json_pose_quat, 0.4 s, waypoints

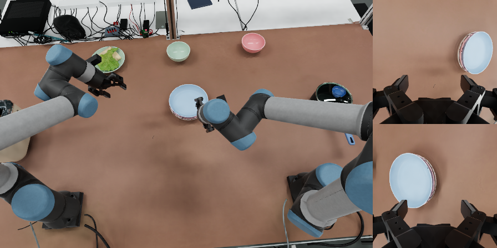R 313 -91 191, 44 9 -89, -85 -28 -45, 85. L 446 267 224, 5 -45 -89, 9 -89 45, 85. Camera -169 -9 1077, 45 -1 -89, -7 -100 -2
{"right": {"position": [0.313, -0.091, 0.191], "rotation": [0.170, -0.784, 0.576, -0.155], "gripper": 0.085}, "left": {"position": [0.446, 0.267, 0.224], "rotation": [0.230, 0.972, 0.052, 0.016], "gripper": 0.085}}

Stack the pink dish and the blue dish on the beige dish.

{"right": {"position": [0.310, -0.092, 0.197], "rotation": [0.173, -0.781, 0.581, -0.154]}, "left": {"rotation": [0.231, 0.972, 0.051, 0.014]}}
